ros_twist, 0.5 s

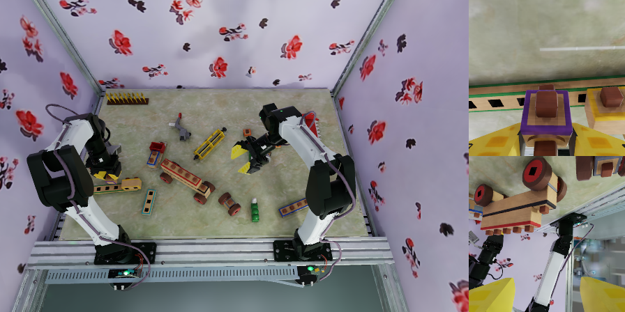R 251 -79 187, -30 76 -57, -91 -41 -7, 48. L 259 390 68, -30 1 -95, -1 -100 0, 31. Camera -121 -44 912, 48 -3 -88, -2 -100 2

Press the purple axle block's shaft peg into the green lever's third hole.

right_twist: {linear: {x: 0.000, y: 0.000, z: 0.000}, angular: {x: 0.00, y: 0.00, z: 0.00}}
right_gripper: {position: 0.048}
left_twist: {linear: {x: -0.002, y: -0.001, z: 0.001}, angular: {x: 0.00, y: 0.00, z: 0.00}}
left_gripper: {position: 0.000}
